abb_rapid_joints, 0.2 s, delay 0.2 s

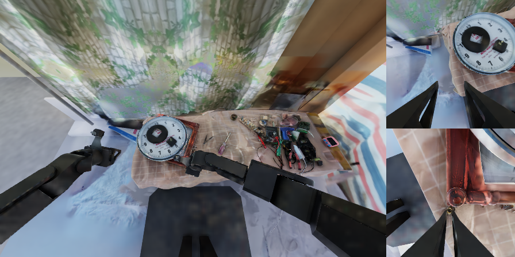R joints -19 12 70 -73 -21 13 60, 369 26 18, 2 20 -98, 96 -28 -3, 10. L joints -20 -55 -15 105 49 11 -34, 411 376 170, 55 -11 -83, -19 -98 1, 51. Torso joints 123. Base. Camera 217 24 700, 51 -1 -86, 0 -100 1
T_ROB_R: MoveAbsJ [-19.2,11.7,69.6,-73.3,-20.9,13.3,59.5], vmax, fine, tool0;
T_ROB_R: g_MoveTo 10.2;
T_ROB_L: MoveAbsJ [-19.9,-54.8,-14.7,105.1,49.4,10.7,-34.0], vmax, fine, tool0;
T_ROB_L: g_MoveTo 50.8;
Set_torso [122.7];
Set_base [0.0,0.0,0.0];

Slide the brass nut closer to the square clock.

T_ROB_R: MoveAbsJ [-19.6,11.7,69.4,-72.4,-20.9,13.6,58.3], vmax, fine, tool0;
T_ROB_R: g_MoveTo 3.5;
T_ROB_L: g_MoveTo 51.6;
